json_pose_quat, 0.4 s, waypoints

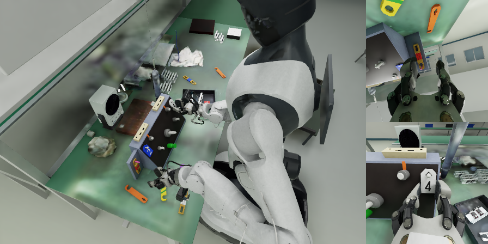R 413 -65 151, 99 8 -13, 8 -100 2, 35. L 309 362 149, 79 13 -60, 2 97 24, 45. Camera 48 628 995, 26 -56 -79, -91 -41 0
{"right": {"position": [0.413, -0.065, 0.151], "rotation": [0.020, -0.751, -0.038, -0.659], "gripper": 0.035}, "left": {"position": [0.309, 0.362, 0.149], "rotation": [0.432, 0.063, 0.893, 0.105], "gripper": 0.045}}

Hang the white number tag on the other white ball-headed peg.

{"right": {"position": [0.413, -0.065, 0.152], "rotation": [0.021, -0.751, -0.039, -0.659], "gripper": 0.046}, "left": {"position": [0.309, 0.362, 0.148]}}
